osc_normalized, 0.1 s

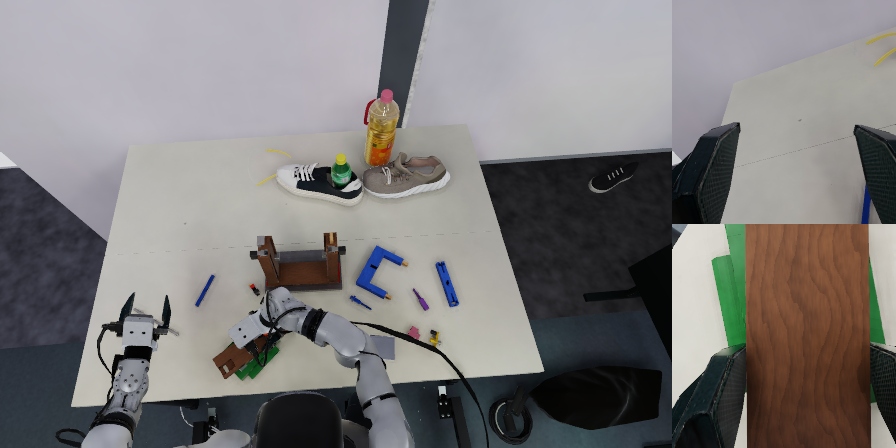R 247 137 57, -27 41 -87, 82 57 2, 56. L 302 333 237, 99 2 -11, -2 -94 -35, 59. Camera 36 -40 1035, 47 -3 -88, -5 -100 1

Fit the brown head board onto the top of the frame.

[-0.002, -0.001, -0.006, 0.000, 0.000, 0.000, 0.63, 0.000, 0.000, 0.000, 0.000, 0.000, 0.000, -0.46]
